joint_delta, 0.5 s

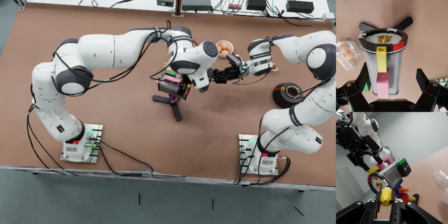R joints -31 23 42 -142 73 100 -127, 316 -183 214, -33 94 1, 81 29 -50, 22. L joints -46 23 -30 -89 18 95 26, 229 -34 279, 6 25 -97, -96 27 2, 88. Camera -302 10 1276, 36 1 -93, 6 -100 1

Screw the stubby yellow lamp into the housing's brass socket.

R500500500500500500500478 L493524506512522507503499
